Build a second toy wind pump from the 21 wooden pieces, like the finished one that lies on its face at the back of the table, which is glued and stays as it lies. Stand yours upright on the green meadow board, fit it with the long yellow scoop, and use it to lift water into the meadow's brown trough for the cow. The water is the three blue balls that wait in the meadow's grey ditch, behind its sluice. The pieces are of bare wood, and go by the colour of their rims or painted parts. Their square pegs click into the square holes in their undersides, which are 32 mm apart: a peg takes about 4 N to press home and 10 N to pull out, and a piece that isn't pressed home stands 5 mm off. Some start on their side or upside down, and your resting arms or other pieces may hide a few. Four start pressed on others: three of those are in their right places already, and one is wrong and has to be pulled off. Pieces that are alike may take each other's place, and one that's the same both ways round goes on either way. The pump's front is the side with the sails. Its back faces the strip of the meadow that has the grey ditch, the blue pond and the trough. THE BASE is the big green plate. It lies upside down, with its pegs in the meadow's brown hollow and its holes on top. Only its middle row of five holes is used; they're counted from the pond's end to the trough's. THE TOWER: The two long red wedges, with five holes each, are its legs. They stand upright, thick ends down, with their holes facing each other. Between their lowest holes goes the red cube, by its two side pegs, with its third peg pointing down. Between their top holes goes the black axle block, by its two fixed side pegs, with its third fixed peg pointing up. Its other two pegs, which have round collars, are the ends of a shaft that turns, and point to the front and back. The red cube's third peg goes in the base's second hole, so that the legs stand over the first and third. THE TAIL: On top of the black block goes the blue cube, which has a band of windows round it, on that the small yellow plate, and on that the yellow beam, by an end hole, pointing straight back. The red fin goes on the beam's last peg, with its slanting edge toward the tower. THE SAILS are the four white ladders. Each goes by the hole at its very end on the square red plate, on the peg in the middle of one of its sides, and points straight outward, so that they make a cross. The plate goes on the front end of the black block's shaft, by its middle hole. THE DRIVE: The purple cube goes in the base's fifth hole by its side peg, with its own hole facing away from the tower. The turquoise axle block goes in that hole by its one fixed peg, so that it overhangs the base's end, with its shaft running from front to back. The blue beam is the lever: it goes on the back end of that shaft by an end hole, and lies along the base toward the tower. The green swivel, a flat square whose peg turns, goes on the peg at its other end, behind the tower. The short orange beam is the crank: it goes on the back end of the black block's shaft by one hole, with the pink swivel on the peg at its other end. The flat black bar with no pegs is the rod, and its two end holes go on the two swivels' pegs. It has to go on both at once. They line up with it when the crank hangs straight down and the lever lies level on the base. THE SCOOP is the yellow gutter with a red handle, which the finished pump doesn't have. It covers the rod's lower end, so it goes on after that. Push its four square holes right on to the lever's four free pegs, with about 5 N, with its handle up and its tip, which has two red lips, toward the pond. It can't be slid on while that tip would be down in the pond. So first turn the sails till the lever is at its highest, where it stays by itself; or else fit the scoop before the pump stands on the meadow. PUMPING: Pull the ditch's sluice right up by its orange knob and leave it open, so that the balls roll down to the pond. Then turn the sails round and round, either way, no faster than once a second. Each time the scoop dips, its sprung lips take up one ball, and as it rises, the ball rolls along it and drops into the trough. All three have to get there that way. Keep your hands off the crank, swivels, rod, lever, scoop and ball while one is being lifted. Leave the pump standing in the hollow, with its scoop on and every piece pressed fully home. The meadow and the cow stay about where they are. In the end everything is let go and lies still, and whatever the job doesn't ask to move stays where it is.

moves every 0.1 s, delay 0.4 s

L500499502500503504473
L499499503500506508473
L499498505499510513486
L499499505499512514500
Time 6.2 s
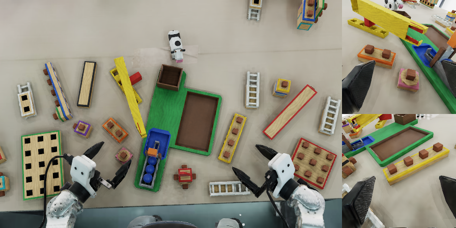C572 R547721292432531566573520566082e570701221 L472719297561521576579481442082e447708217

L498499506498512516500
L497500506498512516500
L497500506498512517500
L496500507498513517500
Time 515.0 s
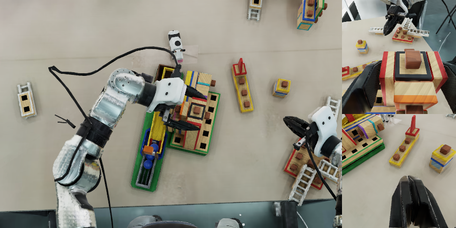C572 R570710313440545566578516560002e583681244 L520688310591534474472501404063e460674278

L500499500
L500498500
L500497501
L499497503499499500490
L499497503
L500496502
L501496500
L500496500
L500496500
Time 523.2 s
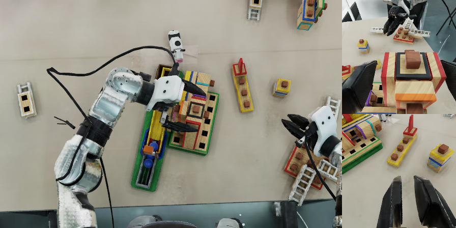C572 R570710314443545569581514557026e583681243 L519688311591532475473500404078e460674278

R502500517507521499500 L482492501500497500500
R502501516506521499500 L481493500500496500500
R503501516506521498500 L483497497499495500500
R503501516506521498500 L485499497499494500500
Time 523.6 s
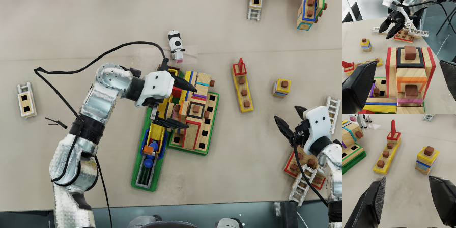C572 R570712319461542582591509540054e582684241 L513686312591532475474500403078e458673278

R502501516507520497500 L488500495499495499500
R502504515506520497500 L490500495499495499500
R502503515506518496500 L491501496499495499500
R502503513505516497500 L492500497500496499500
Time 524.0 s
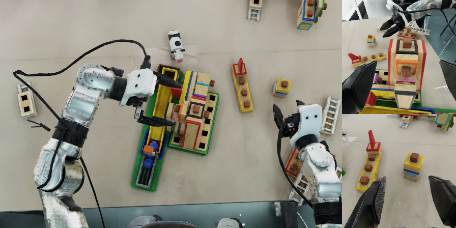C572 R570713325485536592599506514054e579690241 L506683313593533482480501402078e451672276

R502504508503511497500 L496501497e491497494
R500505506501506498500 L497501498500498500500e493496495
R499505506501503498500 L498502498499498500500
R498506507501502498500 L499501498
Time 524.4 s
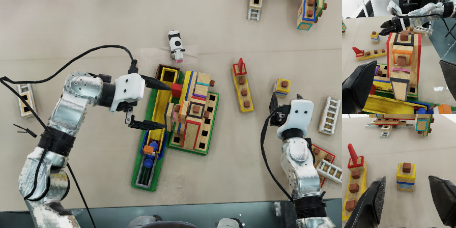C572 R571714332509529595599504490054e574696244 L501683311594532488487501401078e445672272

R497506507501502498500 L498502499499498500500
R497505507502502499500 L497504499
R496504505501502499500 L497503499
R496502503 L498502499
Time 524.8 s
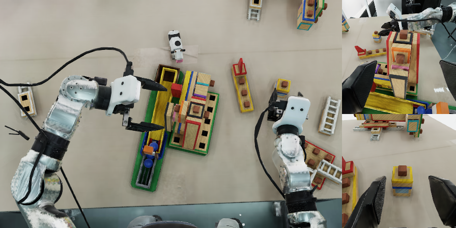C572 R572715334518527595598502481054e571698247 L500683311594532490489501401078e443672271

R495500502
R494500502
R494500502 L500502500
R494500502 L500502500
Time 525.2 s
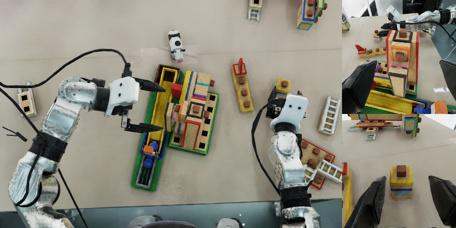C572 R572717336522526594597502476054e569699249 L499683311594532491491501400078e442672270

R496500501
R497499501
R498499500
hold
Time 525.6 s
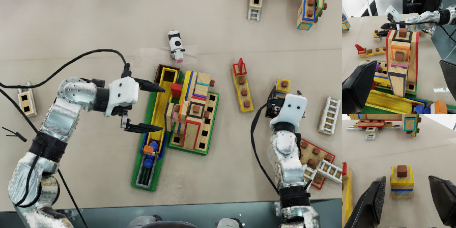C572 R572717336523526594597502476054e569699249 L499683310594532491491501400078e441672270

hold
hold
hold
R501509506
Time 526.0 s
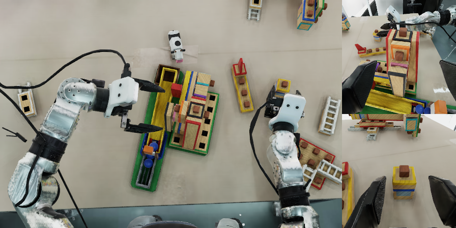C572 R571717336522525594597501477054e568699249 L499683310594532492491500400078e441672270

R502515511501499500500
R505518512
R506514508
R504512506
R503510506
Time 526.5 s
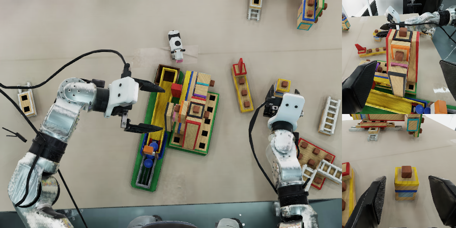C572 R571718338521525594597502478054e568700250 L499683310594532492491500400078e441672270

R502509506
R502508505
R501508504
R501508505
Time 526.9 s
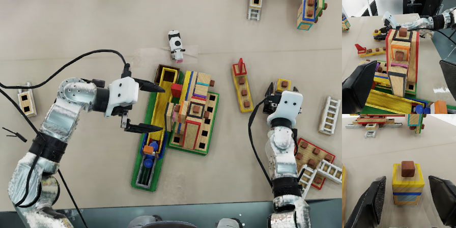C572 R572723341521524595597502478054e564700255 L499683310594532492491500400078e441672270

R501507505
R501505503
R501502500
hold
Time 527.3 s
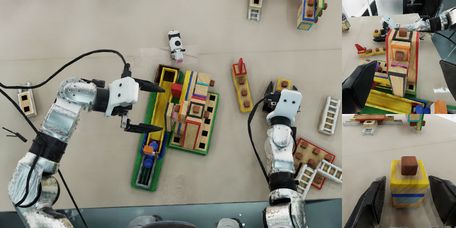C572 R572726343521524595597502478054e561699258 L499683310594532492491500400078e441672270

hold
hold
hold
R501500500500500500460
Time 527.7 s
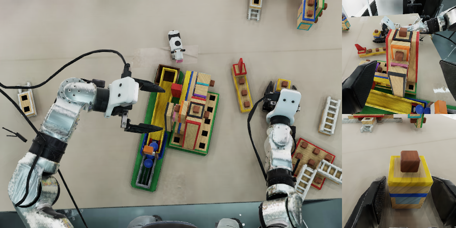C572 R573727344521525595597502478054e560699260 L499683310594532492491500400078e441672270

R500500500500500500460
R500500500500500500460
R500500501500500500469
R500500501500500500469
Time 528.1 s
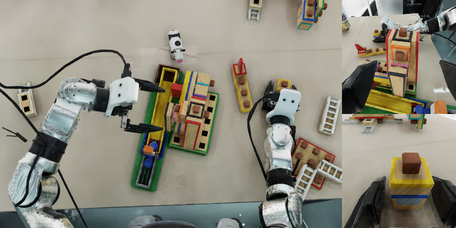C572 R573727344521524595597502478047e560699260 L499683310594532492491500400078e441672270

R500500500500500500469
R497485499
R495471499500498500490
R484459495500490501490
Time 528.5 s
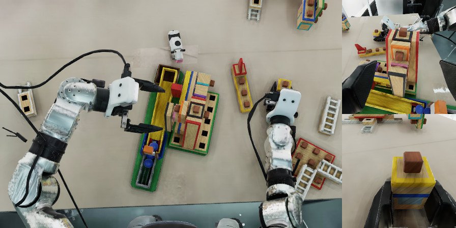C572 R573727344521524595597501478031e560699260 L499683310594532492491500400078e441672270

R472455492500483501490
R465457489500479502490
R463459488501478502490
R465462486501478503490
